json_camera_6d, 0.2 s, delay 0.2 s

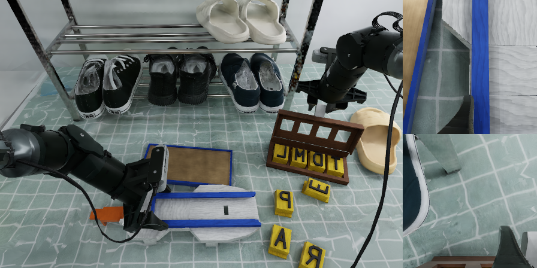R 295 -69 619, 13 36 92, 95 21 -22, 34. L -78 148 506, 56 57 60, 1 72 -69, 74. Camera 527, 0 -69 -72
{"right": {"position": [0.295, -0.069, 0.619], "rotation": [0.275, -0.907, 0.320, 0.953, 0.213, -0.215], "gripper": 0.034}, "left": {"position": [-0.078, 0.148, 0.506], "rotation": [0.831, -0.392, -0.395, 0.011, 0.722, -0.692], "gripper": 0.074}}

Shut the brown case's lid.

{"right": {"position": [0.295, -0.070, 0.619], "rotation": [0.274, -0.907, 0.319, 0.953, 0.213, -0.215], "gripper": 0.027}, "left": {"position": [-0.080, 0.149, 0.508], "rotation": [0.835, -0.390, -0.388, 0.015, 0.721, -0.693], "gripper": 0.050}}
